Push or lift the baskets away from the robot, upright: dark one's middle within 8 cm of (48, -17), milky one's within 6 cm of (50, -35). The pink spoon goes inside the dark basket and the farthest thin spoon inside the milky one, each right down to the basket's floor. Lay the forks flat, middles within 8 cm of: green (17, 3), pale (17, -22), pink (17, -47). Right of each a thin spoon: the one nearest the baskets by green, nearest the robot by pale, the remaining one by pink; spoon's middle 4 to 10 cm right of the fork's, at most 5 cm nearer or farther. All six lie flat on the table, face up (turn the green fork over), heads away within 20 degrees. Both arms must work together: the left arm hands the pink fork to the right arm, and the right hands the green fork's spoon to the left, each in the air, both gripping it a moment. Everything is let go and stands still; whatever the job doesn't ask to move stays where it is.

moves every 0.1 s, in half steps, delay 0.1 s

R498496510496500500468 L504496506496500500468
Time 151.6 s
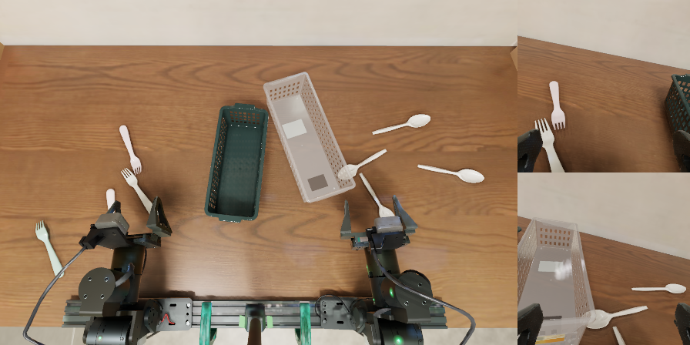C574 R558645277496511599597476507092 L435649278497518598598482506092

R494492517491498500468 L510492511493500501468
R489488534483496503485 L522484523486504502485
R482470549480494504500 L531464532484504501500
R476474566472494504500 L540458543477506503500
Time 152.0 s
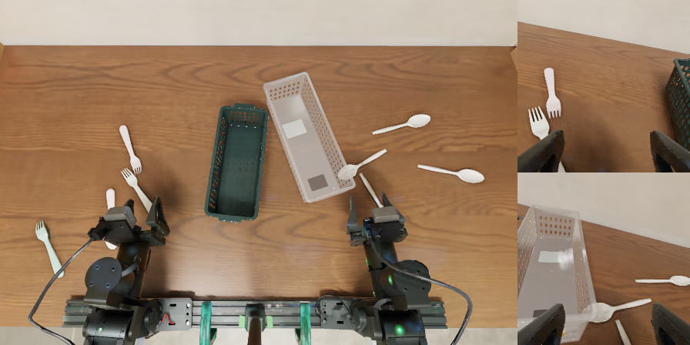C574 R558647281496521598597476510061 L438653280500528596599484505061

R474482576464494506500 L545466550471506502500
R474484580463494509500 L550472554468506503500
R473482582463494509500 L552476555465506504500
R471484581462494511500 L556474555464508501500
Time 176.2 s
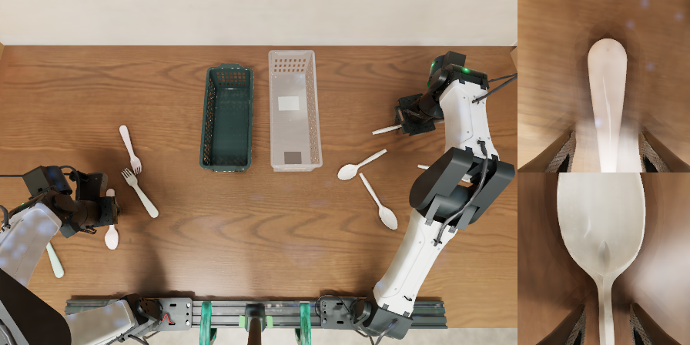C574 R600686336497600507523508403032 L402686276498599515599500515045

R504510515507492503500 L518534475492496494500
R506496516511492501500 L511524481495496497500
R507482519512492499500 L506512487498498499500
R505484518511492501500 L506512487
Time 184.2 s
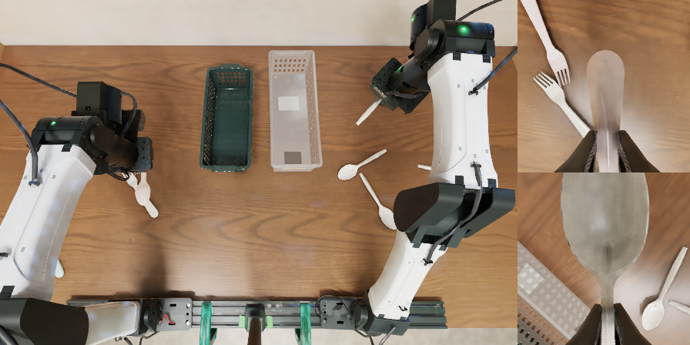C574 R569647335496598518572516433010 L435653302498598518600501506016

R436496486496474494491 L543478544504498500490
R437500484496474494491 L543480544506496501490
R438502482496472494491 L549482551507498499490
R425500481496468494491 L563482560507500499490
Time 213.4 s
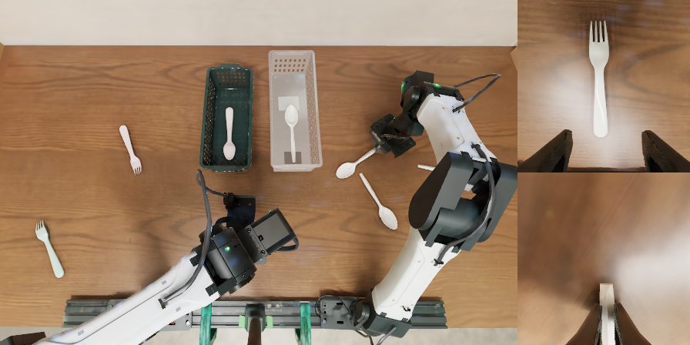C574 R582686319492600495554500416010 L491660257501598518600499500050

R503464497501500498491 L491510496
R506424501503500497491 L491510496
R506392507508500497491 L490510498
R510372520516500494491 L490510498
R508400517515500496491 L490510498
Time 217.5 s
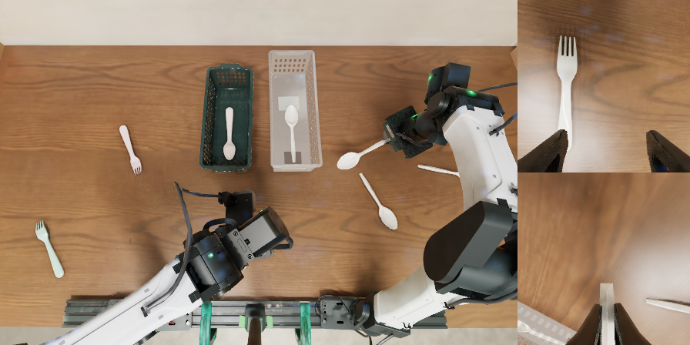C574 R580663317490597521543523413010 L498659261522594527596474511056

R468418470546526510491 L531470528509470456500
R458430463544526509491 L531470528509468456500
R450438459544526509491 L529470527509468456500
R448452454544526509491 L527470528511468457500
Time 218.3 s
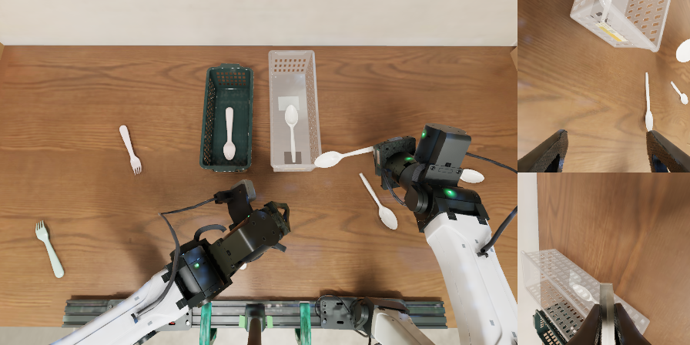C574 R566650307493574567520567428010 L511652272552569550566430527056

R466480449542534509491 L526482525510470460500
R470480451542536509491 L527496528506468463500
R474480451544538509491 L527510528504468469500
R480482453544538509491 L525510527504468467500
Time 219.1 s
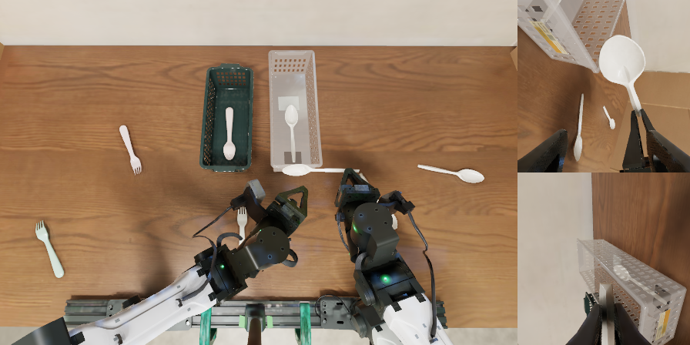C574 R549648293505541591500591459010 L523649280558539571526408530056

R507482475524526505491 L508492512506484483500
R516486479519524502491 L503500508503486488500
R515484483519522502491 L503496508503488488500
R513486486513516501491 L504488506502492490500
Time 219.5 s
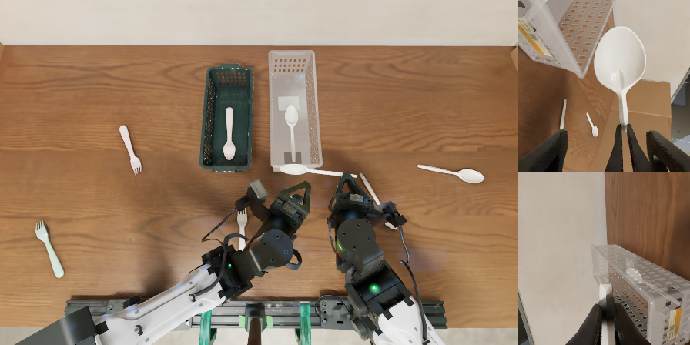C574 R547647291512531594496595469010 L525647282557531576515405528056

R517490492507512499491 L503486503502494492500
R515490496504510500491 L504478502503498493500
R510492498504506500491 L505472503503498493500
R509488500504506500491 L507466503504498491500
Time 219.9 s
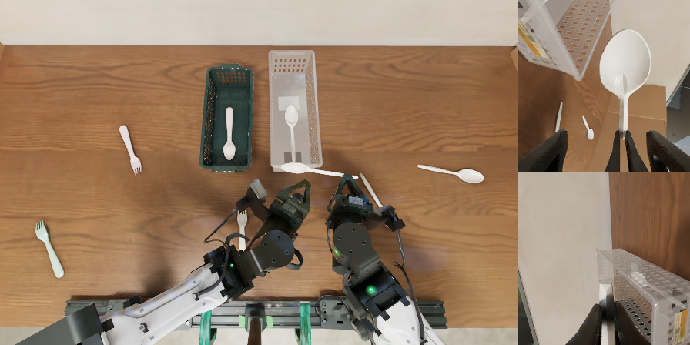C574 R548647290515529594494596472010 L525647283555530578512405528056

R507486499504504500491 L507462503505500489500
R507484499506504501491 L507462503504500491500
R507482499506504501491 L507462503504500491500
R507482499506504501491 L507462503505500489500
R507482499506504501491 L507462503505500489500
R507482499506504501491 L507462503504500491500
R507482499506504501491 L507462503504500491500
R507482499506504501491 L507462503505500489500
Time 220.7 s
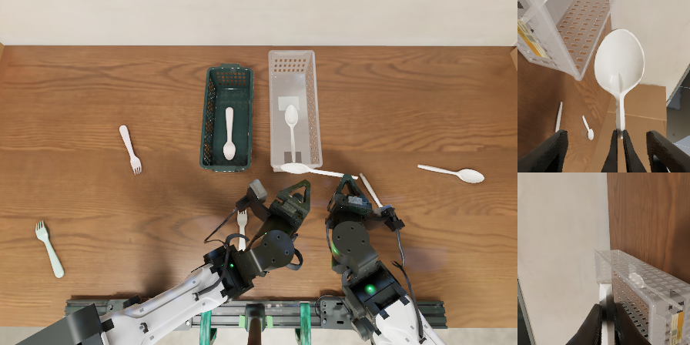C574 R548647290516529594495596471010 L525647283555530578512405528056

R504486500504504500491 L507462503505500489500
R504490500 L507464503504500491500
R500492500 L507462503504500491500
R497492501 L507462503504500491500
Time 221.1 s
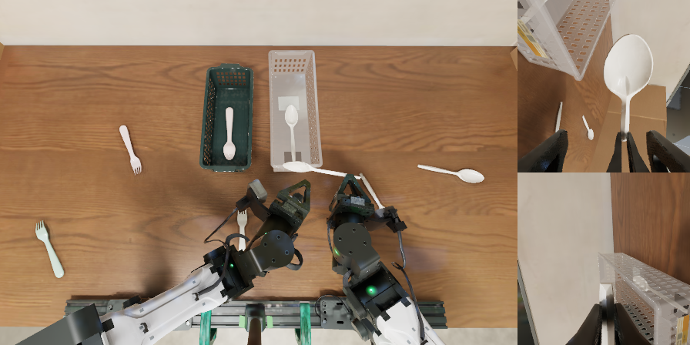C574 R549646290518528594494596473010 L525647283555530578512405528056

R497494501 L507462503505500489500
R497494501 L507462503505500489500
R497494501 L507462503504500491500
R497494501 L507464503504500491500
R497494501 L507462503505500489500
R495494502 L507462503505500489500
R497494503 L507464503504500491500
R497494501 L507464503504500491500
R496494500 L520464514503500488500
R497494503 L535464525504500486500
R497494503 L548468540504502486500
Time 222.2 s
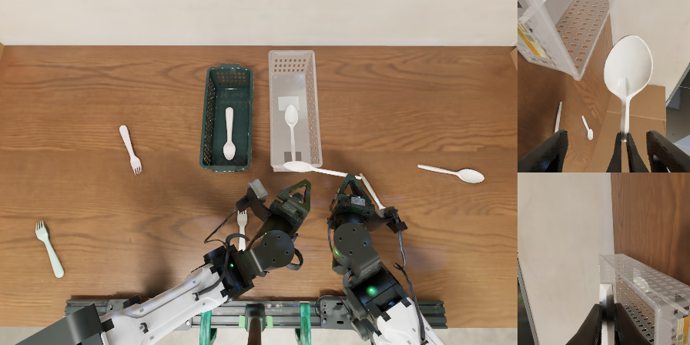C574 R549646290518528594494596473010 L526647283556530578512405528056

R495494502 L551480543504504491500
R495494502 L536482536503502493500
R497494503 L531480532503502493500
R497494503 L531476532504502491500
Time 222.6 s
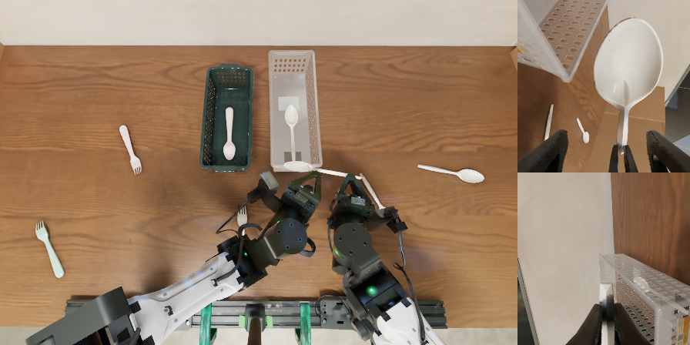C574 R549646290518528594494596473010 L531648288556529577511405528056

R497494503 L529476533506502492500
R497494503 L525478531505502494500
R497494503 L522478528505502494500
R497496501 L520474524505502494500
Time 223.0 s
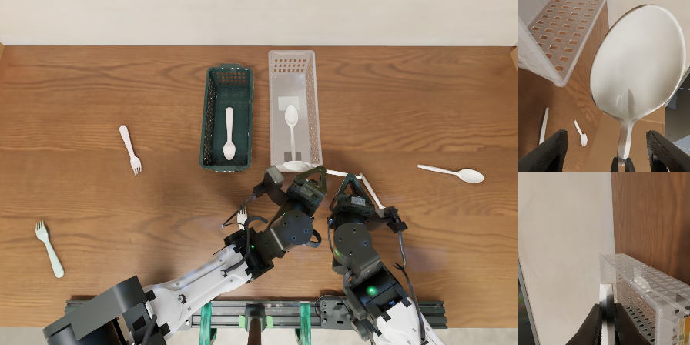C574 R549645290518527594494596473010 L534649291557529577510405528056

L517474521505502494500
L518474519505502494500
L509476513504502495500
L503476508504500495500
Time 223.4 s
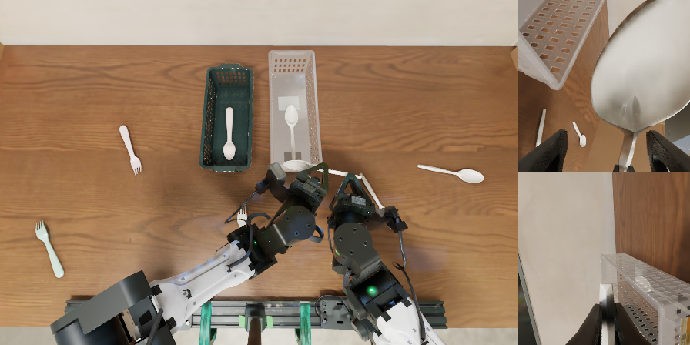C574 R549645290518527595494596474010 L536649293557529577510405529056

L499474506504500495500
L499474506504500495500
L499474506
L499474506504500495500
L499474506504500495500
L499474506
L499476506
L499476506
L500476504
L502476505
L502476505
L500476504
L503476503
L503476503
L507452510506502496500
L513430515507502494500
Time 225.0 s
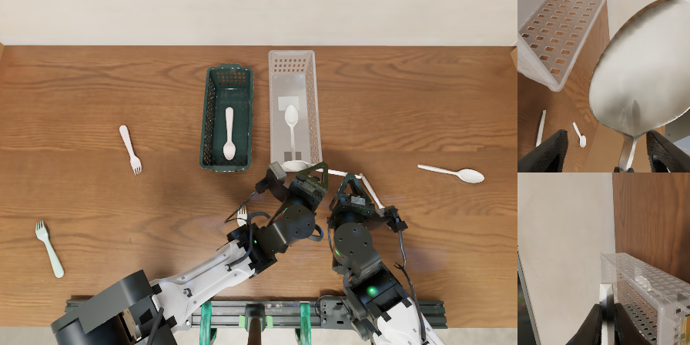C574 R549645290518527595494596473010 L535649293557529577510405529056

L514428513508500493500
L513436510509500491500
L506468505505502494500
L504486502504502495500
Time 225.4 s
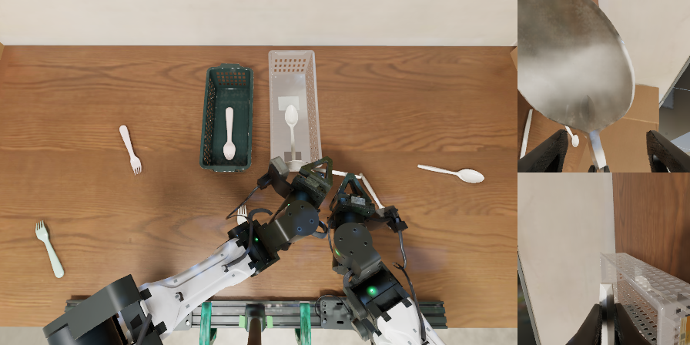C574 R549645290518527595494596473010 L537644294557527577508404528056

L502492501
L500502500
L499512497
L495522496500500504500
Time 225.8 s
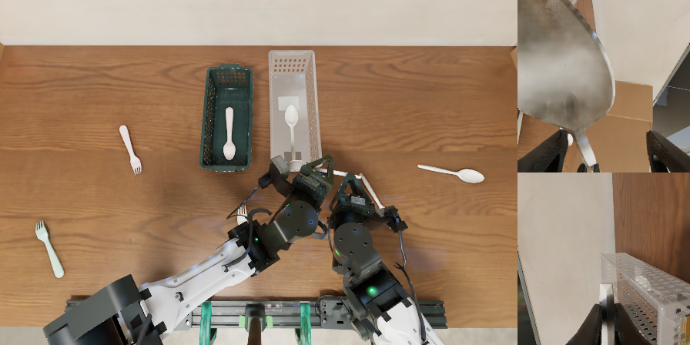C574 R549645290518527595494596473010 L537641294558524578505404526056

L494528495497500507500
L495526496497500507500
L497522497497502505500
L497522497
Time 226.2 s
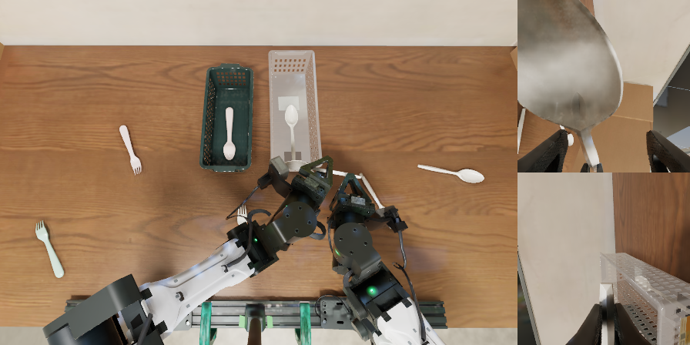C574 R549645290518527595494596473010 L537642294558524578506404526056

L497522497
L497520497
L499520497
L499520497
L497520497
L496520498
L497520497
L499518497
L499518497
L498518499
L498518499
L499518497
L496524498
L494530499
L492534498
L494530499
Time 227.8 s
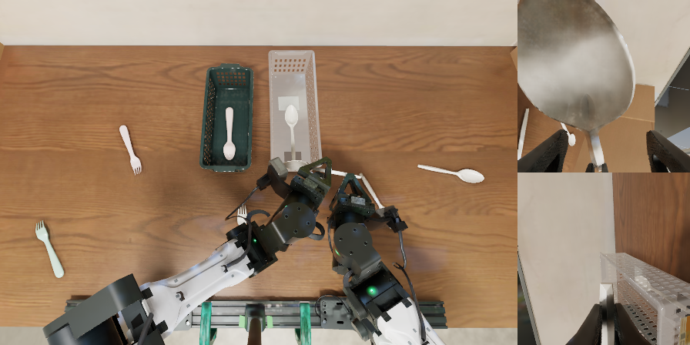C574 R549645290518527595494596473010 L536643294558525578506404526056

L496528500
L499518502
L501510503
L502508501
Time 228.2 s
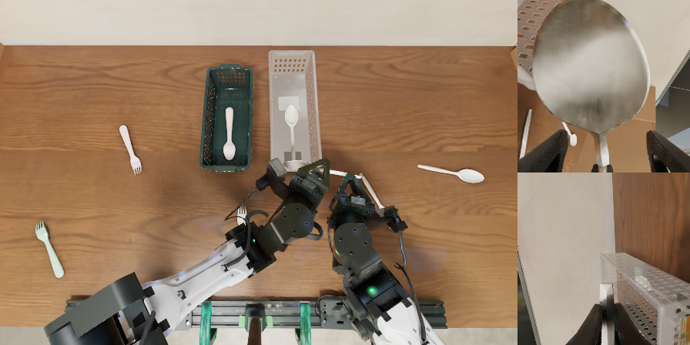C574 R549645290518527595494596473010 L536644294558525578506404526056

L502506501
L502504501
L502504501
L502504501
L502504501
L502502501
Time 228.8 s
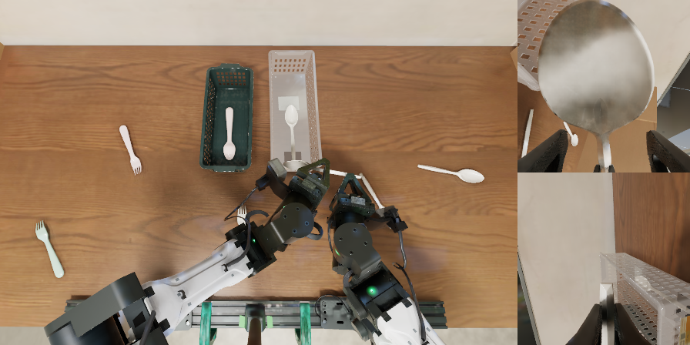C574 R549645290518527595494596473010 L536645294558526577507404527056

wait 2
L504498502
hold
L504498502
L504498502
L504498502
L504498502
L504498502502500501460
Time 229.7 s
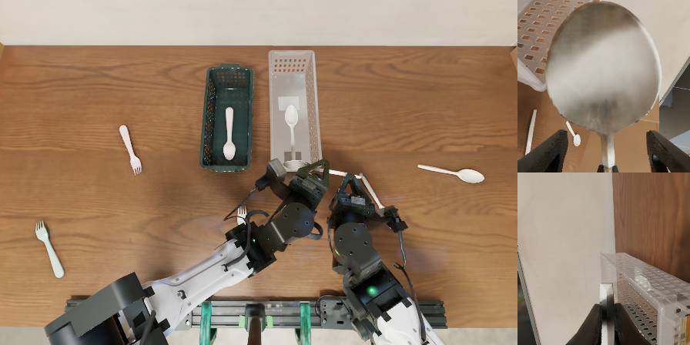C574 R549645290518527595494596473010 L536645294558526577508404527056

L504498502502500501460
L504498502500500500465
L504496502501500498483
L504496502501500498492
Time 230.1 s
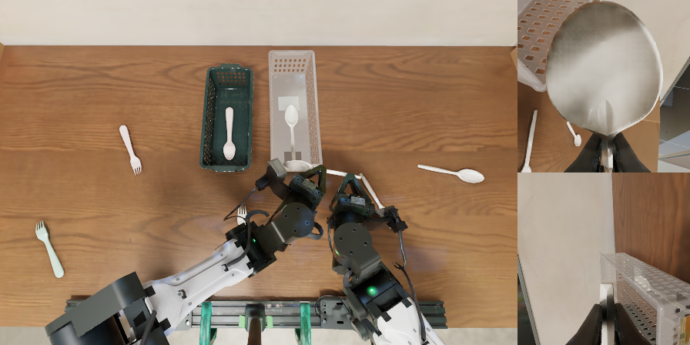C574 R549645290518527594494596473010 L536646294558527577508404527009

L502498501500500500492
L502496501500500500492
L502496501
L504496502
L504496502
L502496501
L502496501
L504496502
L502496501
L502496501
L504496502
L502496501
L502496501
L502496501
L502496501
R500500500500500500537 L502496501
R498500499500500500537 L502496501
R500500500500500500524 L504494502
L504492502
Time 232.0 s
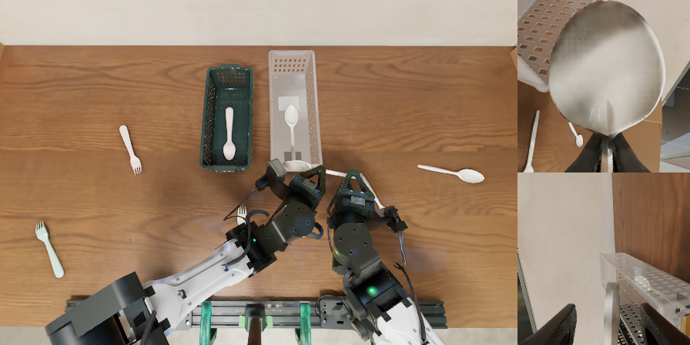C574 R549645290518527595494596473045 L536646294557528577509404527009

L504494502
L502496501
R500494487502500501500 L502496501
R497486472504502502500 L502496501
R500476456498502504500 L502496501
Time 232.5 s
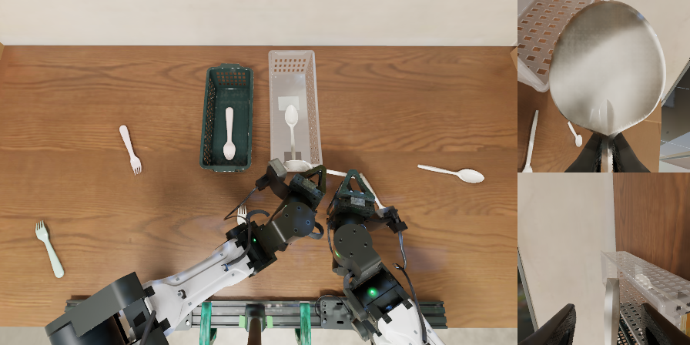C574 R548644289516527595495596474046 L536646294558527577509404527009

R506470448491508505500 L502496501
R523478455482512511500 L495488491500504500492
R535494468473514516500 L489482482497508503492
R545516483467516520500 L466492469490514511492
